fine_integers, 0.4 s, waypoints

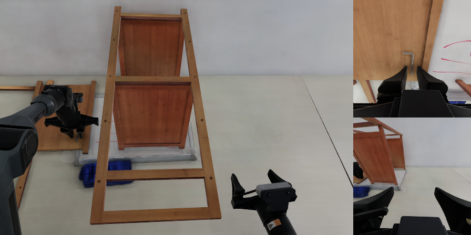R 181 -276 184, 96 10 -27, 10 -99 -4, 100. L 423 244 32, -2 0 -100, 2 -100 -1, 23. Camera -122 1 860, 59 -10 -80, -6 -99 8
18113,-27610,18448,-24293,-825,-18472,9980,42314,24370,3160,-31363,-311,275,2320

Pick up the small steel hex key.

18115,-27610,18453,-24293,-828,-18476,9980,42254,24382,2350,-31374,-320,83,2234
